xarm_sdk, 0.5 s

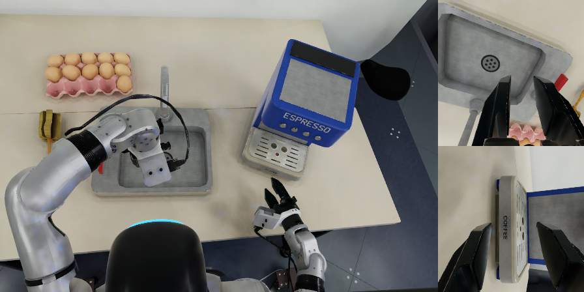R 274 -285 63, 92 26 -29, 33 -13 94, 43. L 292 35 189, -2 1 -100, -35 94 1, 22. Camera 5 -4 858, 43 -17 -89, -7 -99 15
right.set_servo_cartesian([273.8, -285.3, 63.3, 107.0, -11.7, 102.3])
right.set_gripper_position(450)
left.set_servo_cartesian([292.2, 34.9, 188.9, 179.2, -1.2, -159.5])
left.set_gripper_position(233)

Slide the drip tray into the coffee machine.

finish()
